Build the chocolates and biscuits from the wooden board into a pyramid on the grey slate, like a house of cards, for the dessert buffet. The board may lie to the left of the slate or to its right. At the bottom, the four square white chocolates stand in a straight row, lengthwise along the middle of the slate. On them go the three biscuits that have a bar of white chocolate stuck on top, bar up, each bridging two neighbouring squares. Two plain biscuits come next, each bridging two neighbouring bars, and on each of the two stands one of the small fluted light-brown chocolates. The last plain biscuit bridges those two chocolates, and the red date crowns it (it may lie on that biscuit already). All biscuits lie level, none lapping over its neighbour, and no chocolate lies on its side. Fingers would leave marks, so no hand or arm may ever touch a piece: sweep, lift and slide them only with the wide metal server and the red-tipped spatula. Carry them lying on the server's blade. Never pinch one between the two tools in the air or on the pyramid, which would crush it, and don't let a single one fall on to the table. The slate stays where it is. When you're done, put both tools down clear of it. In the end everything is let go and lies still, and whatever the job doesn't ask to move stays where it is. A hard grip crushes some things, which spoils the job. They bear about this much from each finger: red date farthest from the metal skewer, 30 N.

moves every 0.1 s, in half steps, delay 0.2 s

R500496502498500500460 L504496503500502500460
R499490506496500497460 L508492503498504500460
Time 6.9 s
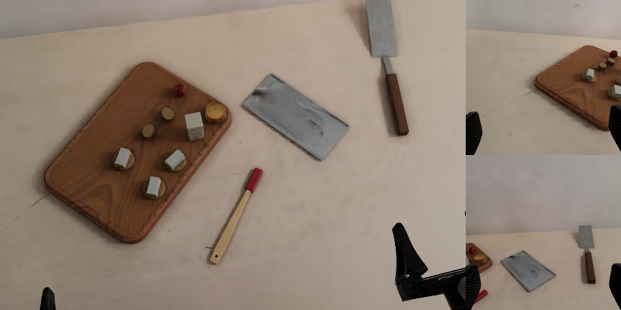C566 R566687305474508596596511525100 L425701282492528596599487512100

R499472526487502494465 L524476515496514497465
R498452544481504491484 L541458526495522495485
R500446563479506489494 L555442542495528495495
R500448575481506489500 L560438550497528496500
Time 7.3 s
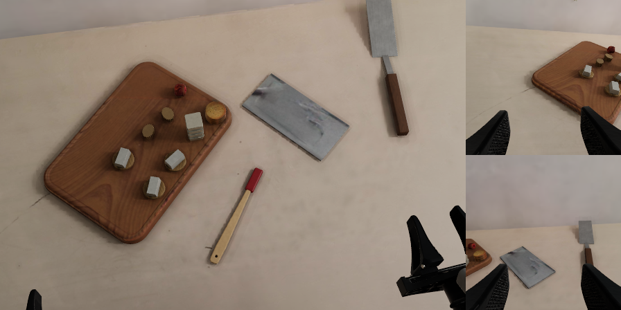C566 R565685308475517595597511524051 L428700283498532595599487507051

R501458581481506489500 L561440555497528494500
R501470585483506492500 L561450559495526495500
R503480587483504490500 L562456563495524495500
R502486589483504492500 L564462565495522495500
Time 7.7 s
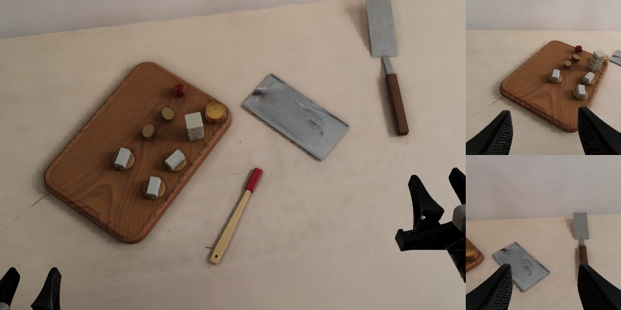C566 R564678320479531593598508519050 L437692291514536592598484491051

R504490563491502495500 L544472546499514496500
R504498561490502497500 L546480547498514498500
R505508569489504494500 L553488554496514499500
R507510586487504494500 L564488565494516499500
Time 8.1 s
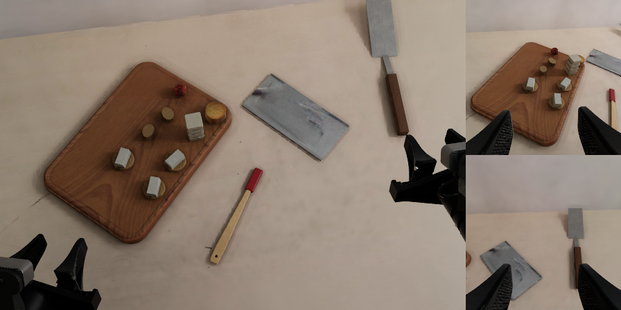C566 R564677331482540590598506517050 L445689299523540589597482483051

R506504561492504497500 L546486549498512498500
R508510562495504495500 L548494547498510500500
R509518568492504497500 L556504550496512499500
R511524582488504496500 L567508559496512501500
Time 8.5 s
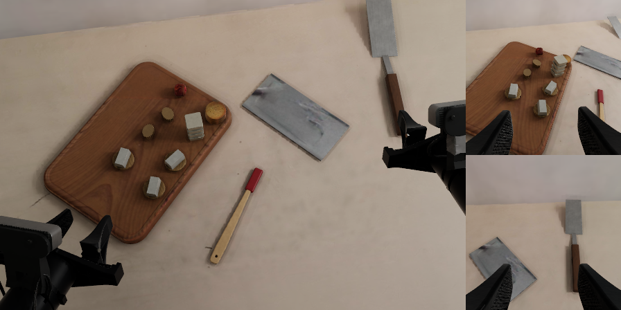C566 R564681342484548586599505515050 L453689307529544585596482476051

R510514560494504497500 L549502543498508500500
R511520556494502497500 L549508541498508502500
R512530562492504497500 L557518544498508502500
R514538575491504495500 L570524552497510504500
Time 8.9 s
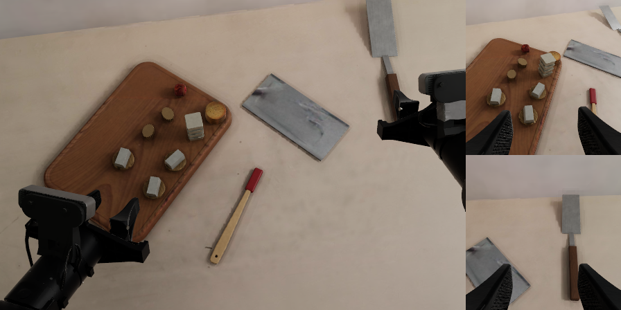C566 R565685351486553583599505514050 L461692314533548581594483472051

R513526554494504497500 L552514537500506502500
R513530552494504497500 L550518533499504504500
R515538556492504497500 L556528534497504506500
R517548567491504495500 L565538539497506508500
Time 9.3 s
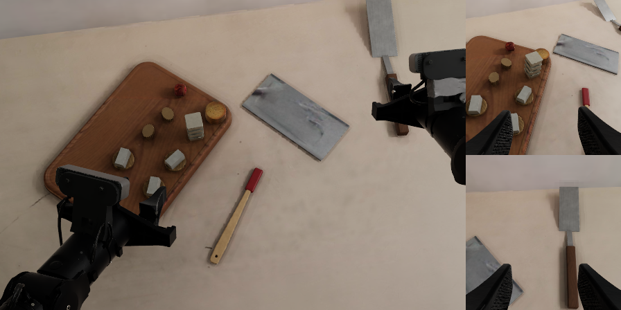C566 R566692361488559579599504513050 L470697320536552578593484467051

R516532549494504497500 L546526530497504506500
R516534547494504497500 L547530526499504506500
R517544551494502497500 L553540525499504506500
R520556559492504497500 L563550529497506508500
